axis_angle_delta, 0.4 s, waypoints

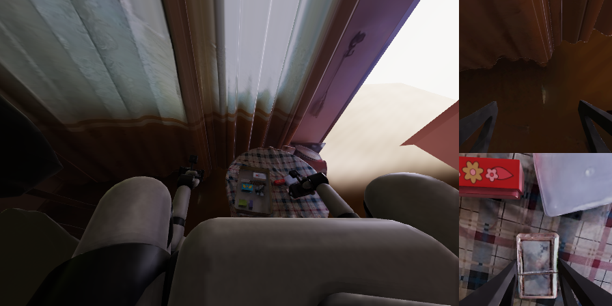R 427 -318 16, 25 7 -96, 26 -97 0, 43. L 529 283 78, 71 14 -69, -3 -97 -22, 89. Base. Camera 65 61 722, 70 0 -72, 0 -100 0

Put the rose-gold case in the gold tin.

right position: 0.7 0.9 4.1; rotation: -0.22 -0.13 0.97 4.9; gripper: 3.9
left position: 0.0 0.0 0.0; gripper: 9.0
base: 0.0 0.0 0.0
